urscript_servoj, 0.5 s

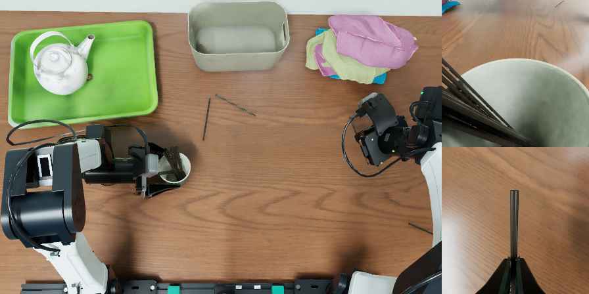R joints -18 87 63 -47 -22 -46, 331 -296 139, 41 26 -88, 51 -86 -2, 3. L joints 6 114 48 -37 76 103, 274 118 63, 6 -97 -23, -100 -6 0, 66. Camera 44 39 904, 33 -3 -94, -1 -100 3
servoj([-0.3180, 1.5206, 1.1076, -0.8282, -0.3899, -0.7981]) # right
rq_move(247) # right
servoj([0.0985, 1.9981, 0.8392, -0.6396, 1.3351, 1.8003]) # left
rq_move(70) # left

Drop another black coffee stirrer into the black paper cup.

servoj([-0.0351, 1.2841, 0.9461, -0.6724, -0.3857, -0.4656]) # right
rq_move(255) # right
rq_move(72) # left
